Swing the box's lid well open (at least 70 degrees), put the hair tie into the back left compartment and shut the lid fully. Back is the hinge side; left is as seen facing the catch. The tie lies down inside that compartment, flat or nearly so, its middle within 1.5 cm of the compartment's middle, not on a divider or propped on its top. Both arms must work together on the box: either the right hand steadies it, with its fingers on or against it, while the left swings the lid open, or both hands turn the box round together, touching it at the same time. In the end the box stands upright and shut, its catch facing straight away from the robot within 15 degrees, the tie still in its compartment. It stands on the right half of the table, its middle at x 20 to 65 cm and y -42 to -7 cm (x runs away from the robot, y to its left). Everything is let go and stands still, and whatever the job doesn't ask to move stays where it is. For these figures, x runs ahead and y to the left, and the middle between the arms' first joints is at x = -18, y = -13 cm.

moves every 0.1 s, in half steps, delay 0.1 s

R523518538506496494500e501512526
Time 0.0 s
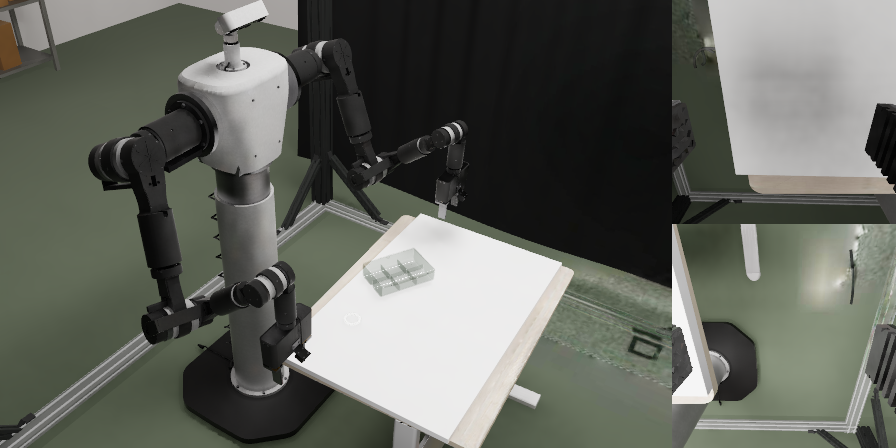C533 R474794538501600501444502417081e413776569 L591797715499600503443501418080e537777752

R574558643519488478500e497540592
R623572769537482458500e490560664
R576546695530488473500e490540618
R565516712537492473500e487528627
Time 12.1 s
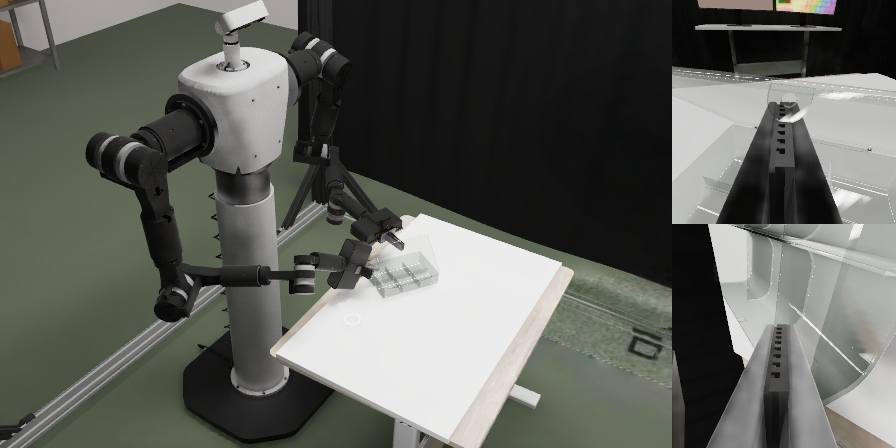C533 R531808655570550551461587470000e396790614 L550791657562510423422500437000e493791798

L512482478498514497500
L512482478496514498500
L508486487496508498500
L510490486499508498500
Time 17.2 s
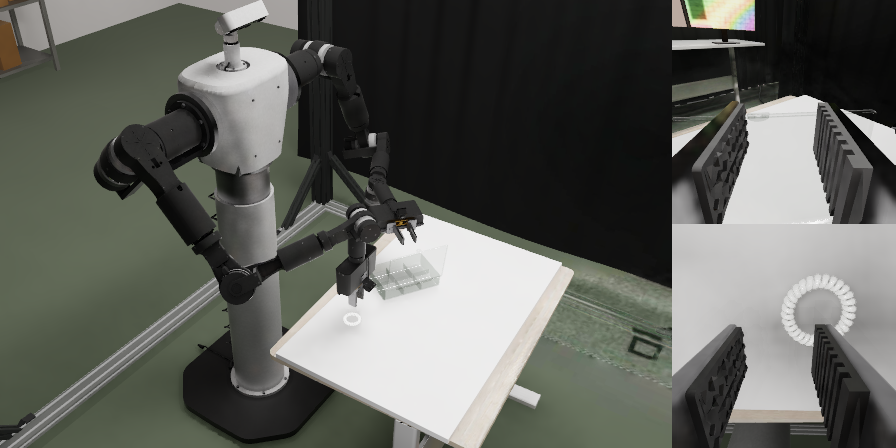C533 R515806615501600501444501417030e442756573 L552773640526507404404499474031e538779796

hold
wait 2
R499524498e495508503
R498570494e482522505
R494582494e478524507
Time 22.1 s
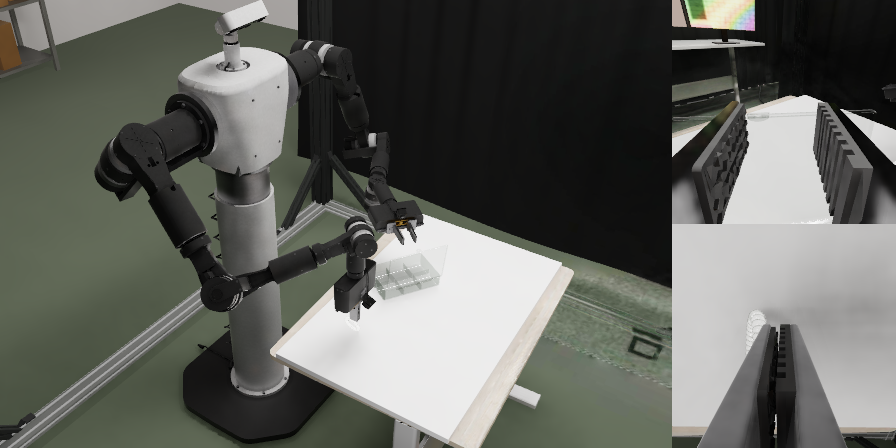C533 R514802593501600500445500417001e437752559 L552773640526507404404499474031e538779796

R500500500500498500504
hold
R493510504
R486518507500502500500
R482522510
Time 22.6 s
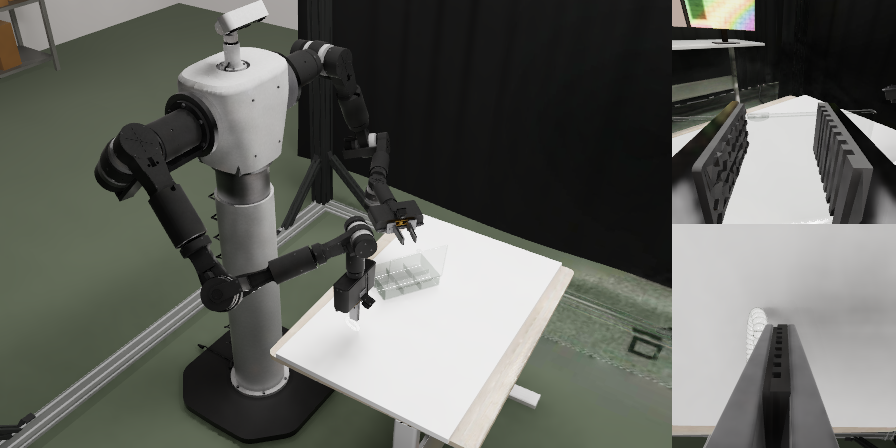C533 R513803594501600500445500416000e437752559 L552773640526507404404499474031e538779796

R487520509
R488522508
R487524509
R487520509
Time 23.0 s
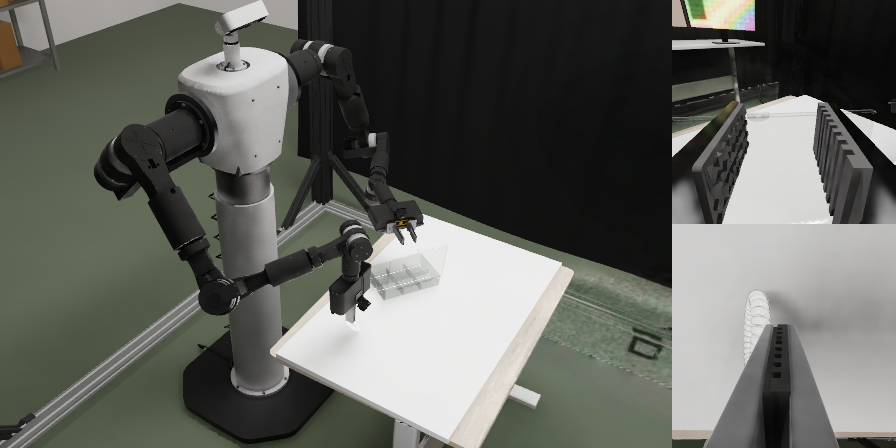C533 R511807596501600500445501417000e435755560 L552773640526507404404499474031e538779796

R496514508
R504512509
R511506512
R512502514
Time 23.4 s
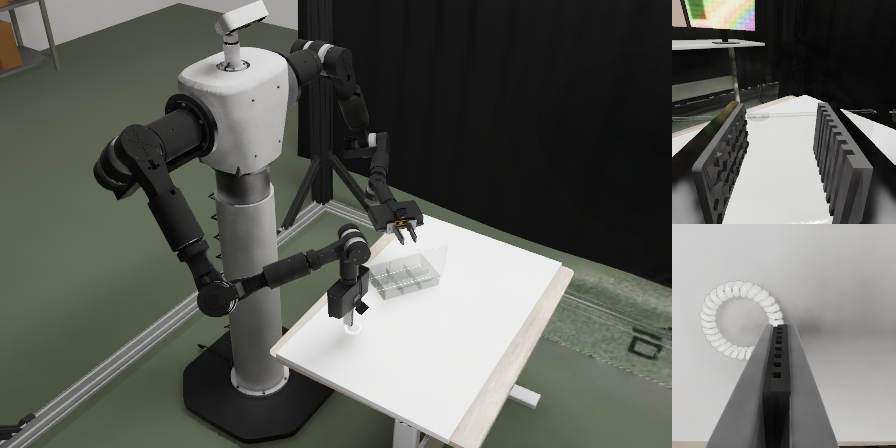C533 R510810596500600500444500417000e434756561 L552773640526507404404499474031e538779796

R513500515
R516498516
R517490518
R516484516
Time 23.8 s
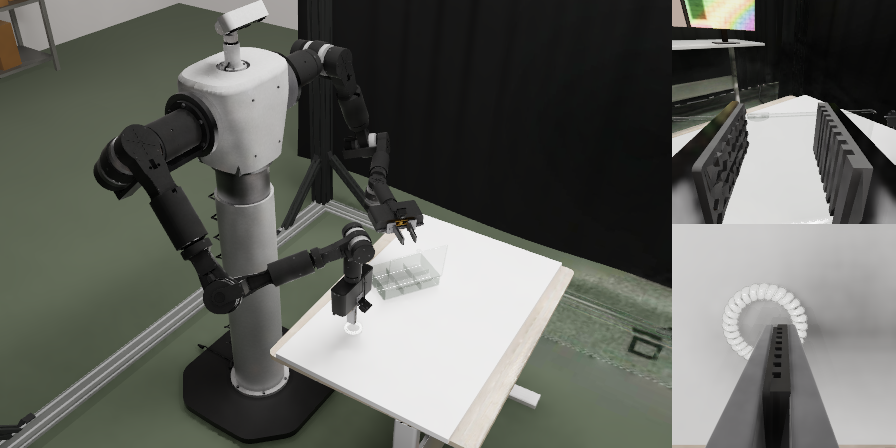C533 R512811599500600500444500417000e436756564 L552773640526507404404499474031e538779796

R516486513500500500516
R513492513500500500516
R511494512500500500507
R508496509
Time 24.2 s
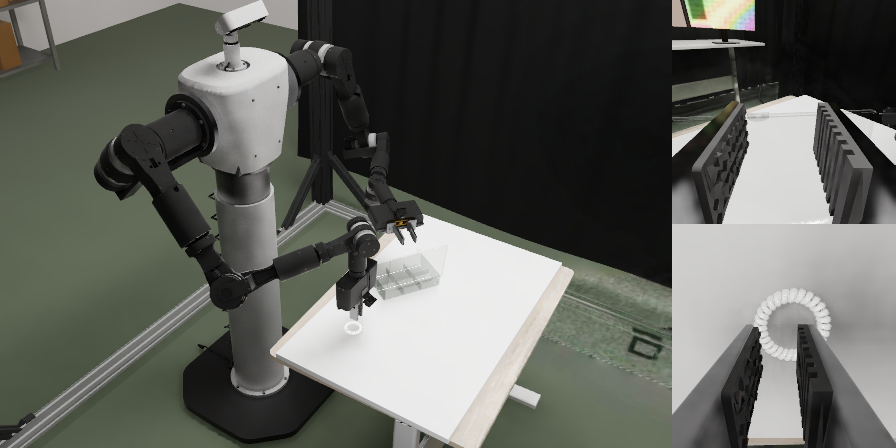C533 R515809602500600500444500417016e439755566 L552773640526507404404499474031e538779796

R508496509
R508496509
R506496506
R505498504500498500514
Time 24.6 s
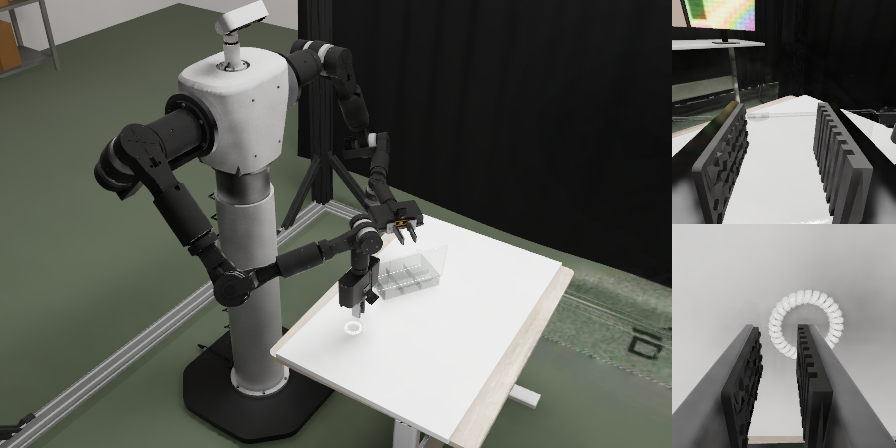C533 R517808604500600500444500417016e441754567 L552773640526507404404499474031e538779796

R506498506500498500514
R504498507500500500505
R504500507
R503500505
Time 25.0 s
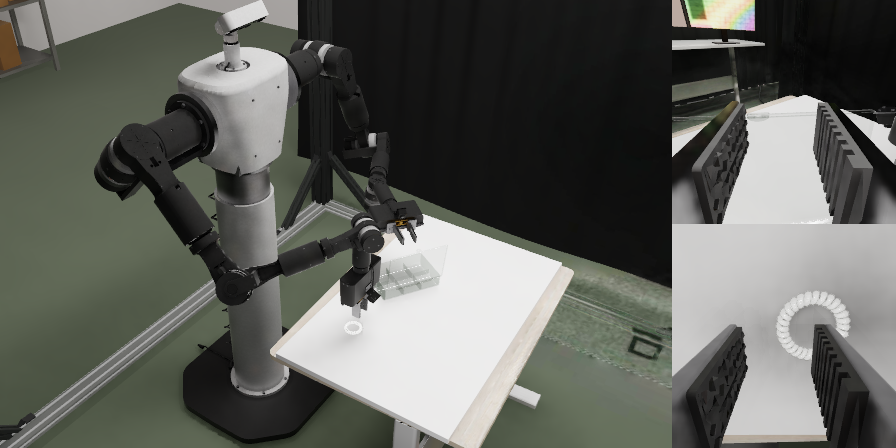C533 R518808605500600500444500417030e442753568 L552773640526507404404499474031e538779796

R503498505
R503498505
R503500505
R502500503
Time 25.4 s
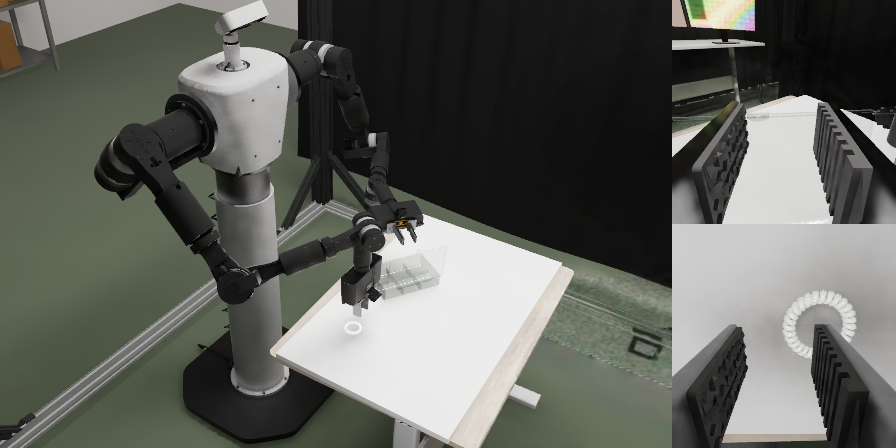C533 R518807606500600500444500417030e443753569 L552773640526507404404499474031e538779796

R502500503
R503498505
R503498505
R503498505
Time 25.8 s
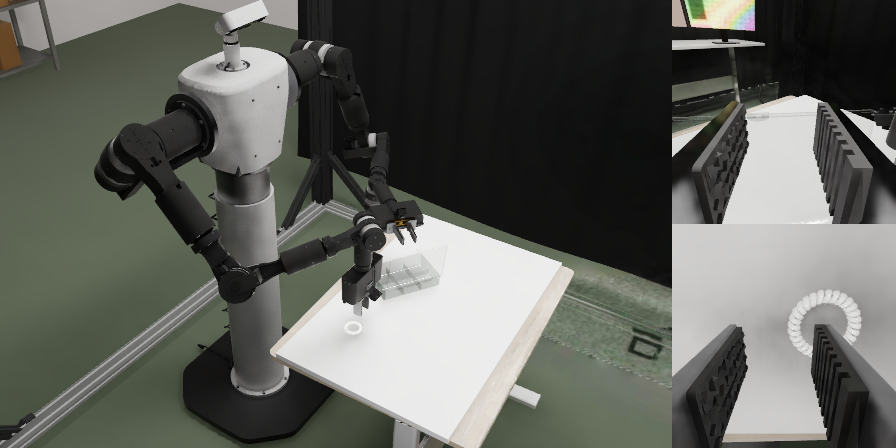C533 R519807606500600500444500417030e443753570 L552773640526507404404499474031e538779796

R503500505
R502500503
hold
hold
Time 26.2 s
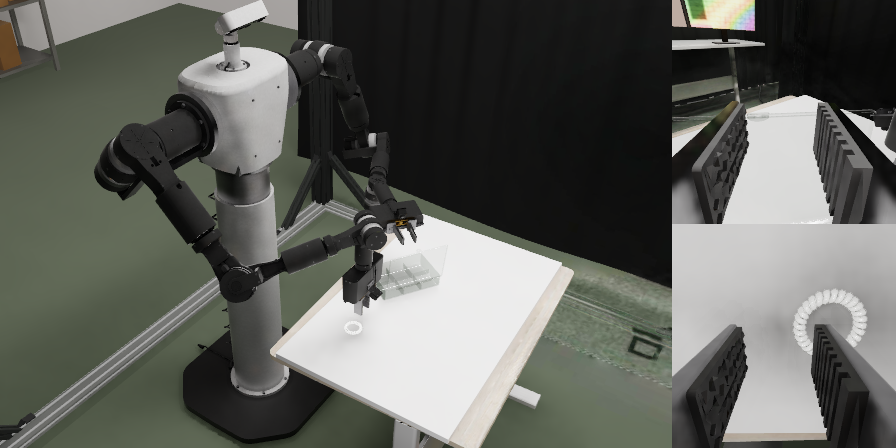C533 R519807607500600500444500417030e443753570 L552773640526507404404499474031e538779796

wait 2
R494524494e488510496
R481570486e467530491
R473580482e460534491
R479546487e477520494
R492512496
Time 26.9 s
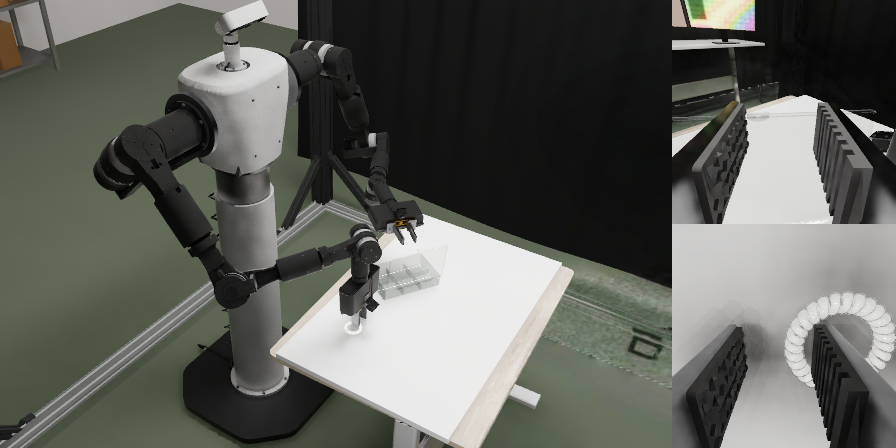C533 R517818606501600500444500417030e440757570 L552773640526507404404499474031e538779796

hold
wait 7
R500506500
R500508500
R498506501
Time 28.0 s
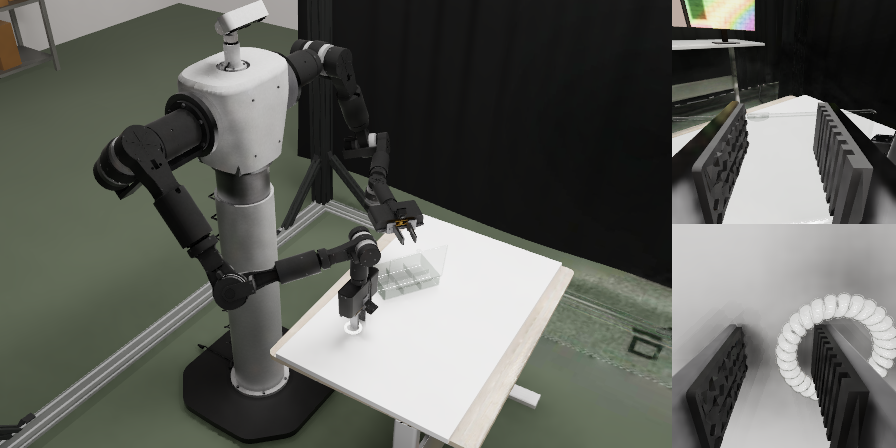C533 R517819606501600500444501417030e439758570 L552773640526507404404499474031e538779796

R498504501
R500504500500500500494
R500504500500500500494
R500504500500500500487
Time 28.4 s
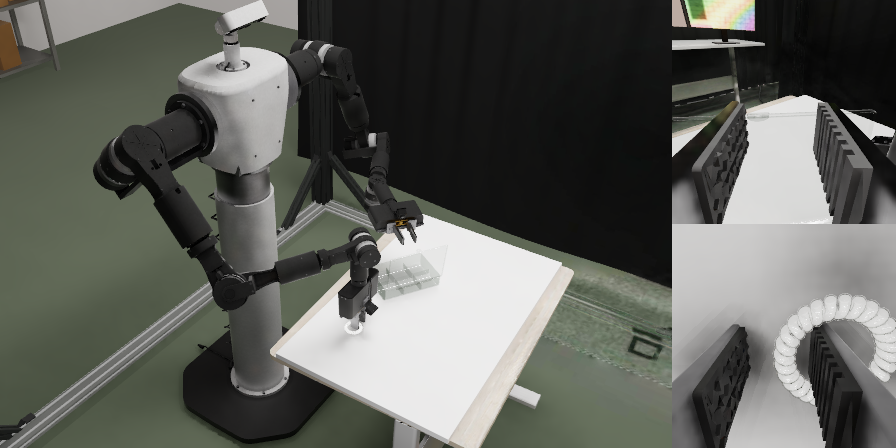C533 R517819606501600500444501417027e439758570 L552773640526507404404499474031e538779796

R500502500500500500487
R498500501500500500489
R498502501500500500490
R499502498500500500492
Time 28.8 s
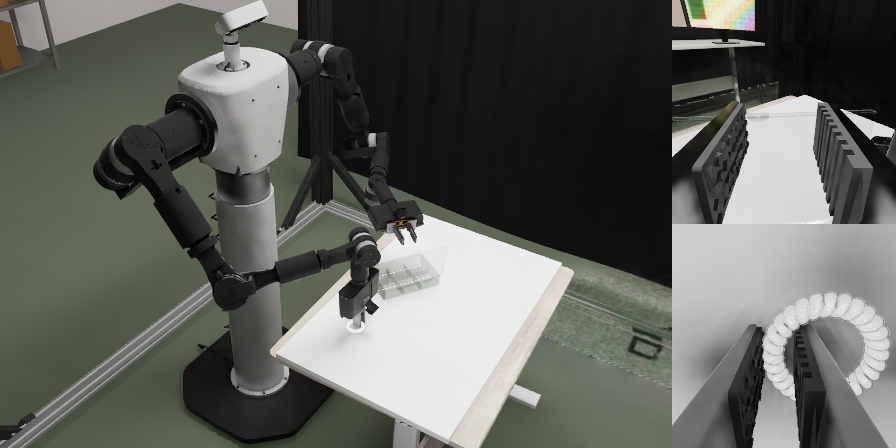C533 R517819606502600501444501417013e439758570 L552773640526507404404499474031e538779796

R499500498500500500493
R497500499500500500495
R497502499500500500495
R499502498500500500504
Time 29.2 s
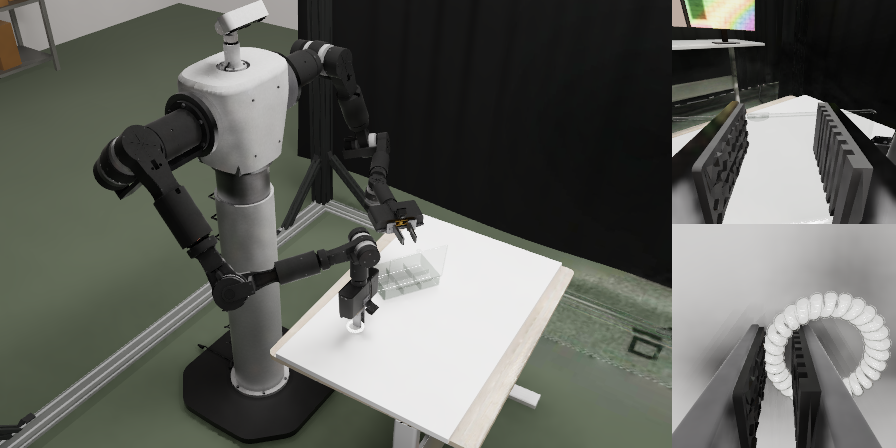C533 R517819606502600501445502417011e438758570 L552773640526507404404499474031e538779796

hold
hold
R500500500
hold
hold
R500498500
R501496502
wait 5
R498490501
R499480498
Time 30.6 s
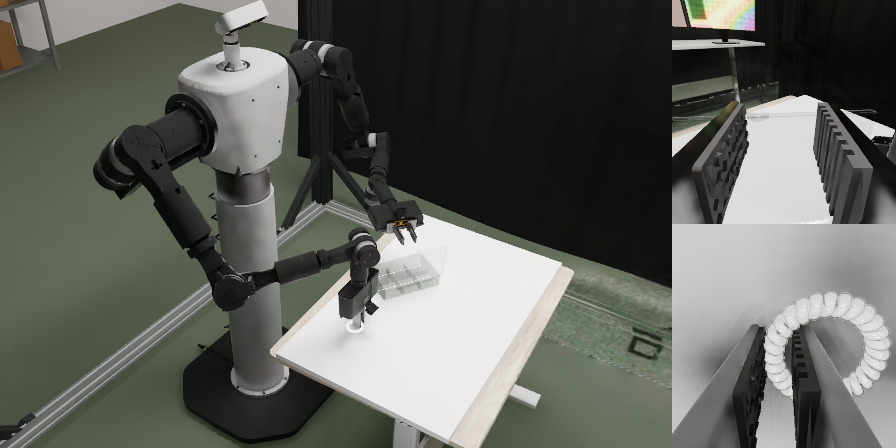C533 R517819606501600500445501417012e439758570 L552773640526507404404499474031e538779796

R500472493
R501466487
R497464466
R493462447
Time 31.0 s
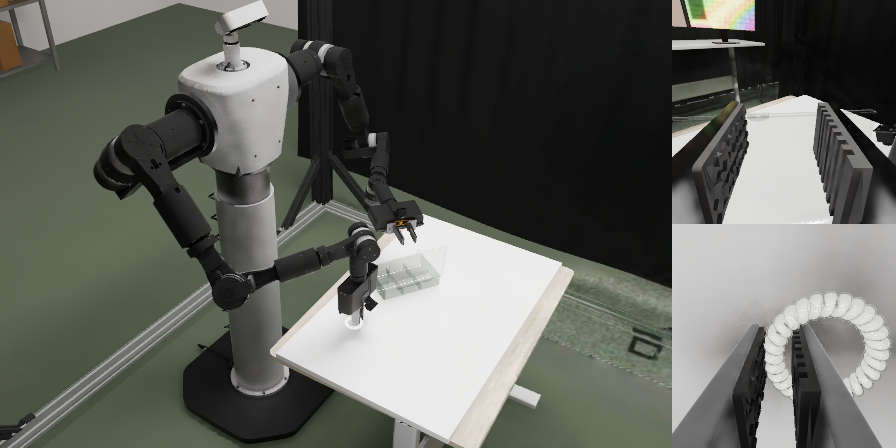C533 R516814604501600500445501417012e439756567 L552773640526507404404499474031e538779796

R492462438
R492462438
R492464438
R492464438
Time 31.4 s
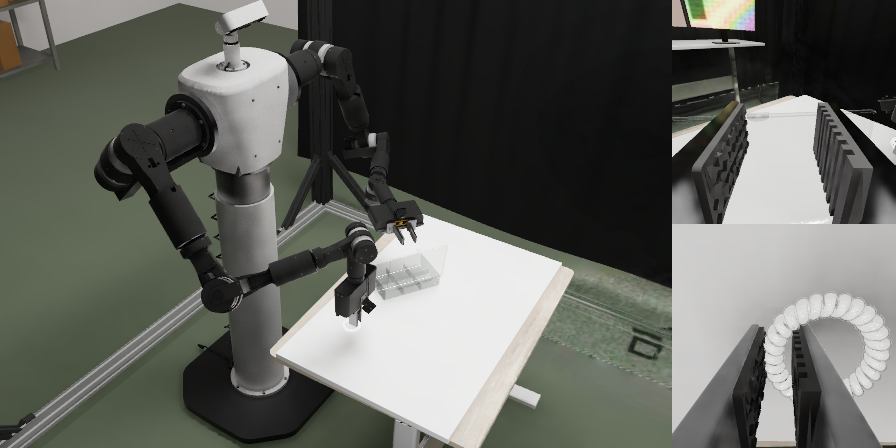C533 R514806592501600500445501417012e436753560 L552773640526507404404499474031e538779796

R496478462
R500492486
hold
hold
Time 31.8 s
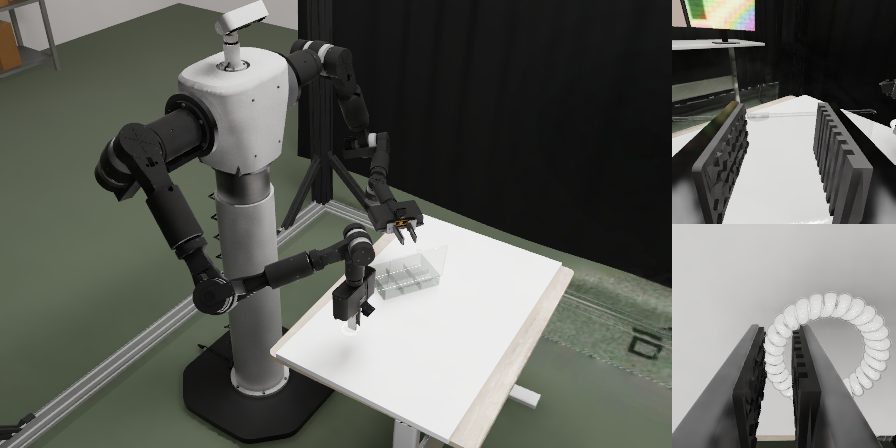C533 R513802585501600500444500417012e435751555 L552773640526507404404499474031e538779796

L514496500499496503500e505498497
L550482503497486507500e509496489
L594462504495472513500e514496478
L629448512492462520500e519494468
L645442523490454524500e524492460
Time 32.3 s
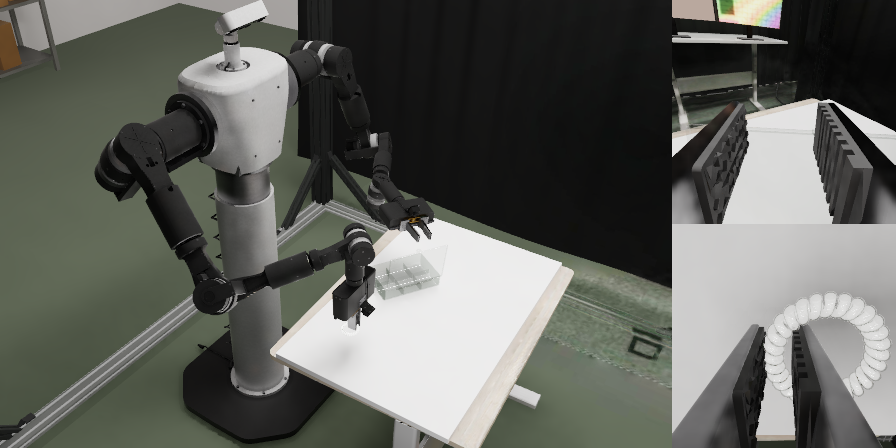C533 R513802585501600500444500417012e435751555 L567770642540508409409492459031e540778793

L654442536488448529500e526490453
L646448544489450534500e529488449
L628458551490452536500e529486449
L605468555490456536500e528484452
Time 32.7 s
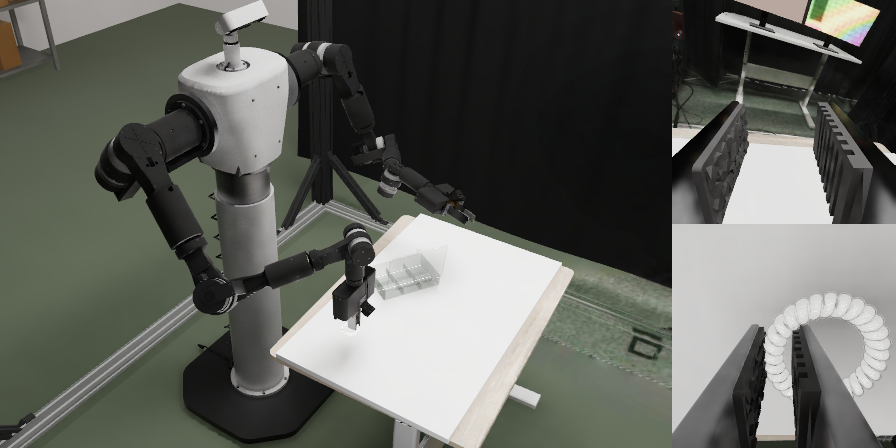C533 R513802585501600500444500417012e435751555 L599761651569517429436469430031e545776785

L581476552493462533500e526484456
L556482544495470528500e522484461
L535486530496478519500e516488470
L519492518499488513500e509492482
